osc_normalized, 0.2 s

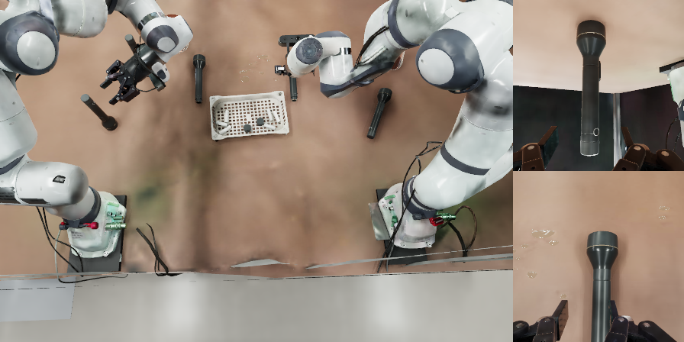R 494 -157 76, 44 3 -90, 3 -100 -2, 46. L 364 473 168, -48 81 -34, -86 -50 0, 69. Camera -232 -19 1112, 31 0 -95, -3 -100 -1

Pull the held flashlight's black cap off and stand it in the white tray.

[-0.002, -0.001, 0.040, 0.008, 0.006, -0.005, -0.05, -0.004, -0.001, 0.000, 0.000, 0.000, 0.000, -0.56]
